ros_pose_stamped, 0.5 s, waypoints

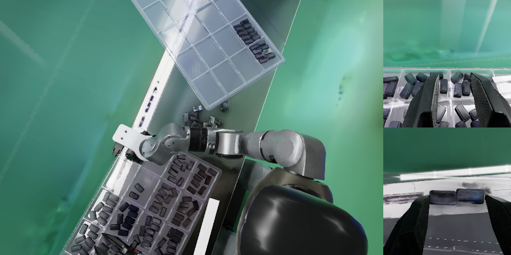R 375 -59 29, 56 2 -83, -7 -100 -7, 53. L 331 188 120, 94 -17 -30, -16 -99 4, 29. Camera 169 2 881, 8 -20 -98, -93 -36 0
right_pose: {position: {x: 0.3754, y: -0.0586, z: 0.0294}, orientation: {x: -0.954, y: 0.044, z: -0.295, w: 0.022}}
right_gripper: {position: 0.0526}
left_pose: {position: {x: 0.3312, y: 0.1884, z: 0.1204}, orientation: {x: 0.806, y: -0.052, z: 0.587, w: 0.065}}
left_gripper: {position: 0.0292}

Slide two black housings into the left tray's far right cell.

right_pose: {position: {x: 0.3755, y: -0.0592, z: 0.0289}, orientation: {x: -0.954, y: 0.044, z: -0.294, w: 0.022}}
right_gripper: {position: 0.0657}
left_pose: {position: {x: 0.3314, y: 0.1885, z: 0.1204}, orientation: {x: 0.805, y: -0.052, z: 0.587, w: 0.065}}
left_gripper: {position: 0.0283}
